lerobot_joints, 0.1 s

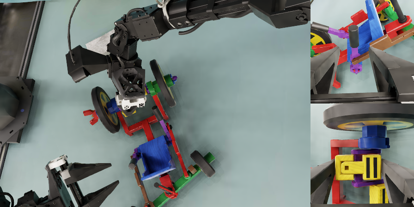R joints -9 29 -6 33 54 -50, -1 67 84, -38 32 -87, 88 43 -22, 50. L joints -52 24 29 -92 -77 69, -173 72 110, 53 -82 -23, -77 -35 -53, 34. Camera -244 -205 707, 34 29 -89, 10 -96 -27
{"right_j1.pos": -9.3, "right_j2.pos": 29.3, "right_j3.pos": -5.7, "right_j4.pos": 32.7, "right_j5.pos": 54.4, "right_j6.pos": -50.2, "right_grip.pos": 75, "left_j1.pos": -51.9, "left_j2.pos": 24.4, "left_j3.pos": 28.7, "left_j4.pos": -91.7, "left_j5.pos": -76.7, "left_j6.pos": 69.5, "left_grip.pos": 50}

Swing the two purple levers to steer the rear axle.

{"right_j1.pos": -9.3, "right_j2.pos": 29.3, "right_j3.pos": -5.7, "right_j4.pos": 32.7, "right_j5.pos": 54.4, "right_j6.pos": -50.2, "right_grip.pos": 58, "left_j1.pos": -51.0, "left_j2.pos": 24.3, "left_j3.pos": 28.0, "left_j4.pos": -91.1, "left_j5.pos": -76.2, "left_j6.pos": 69.2, "left_grip.pos": 51}
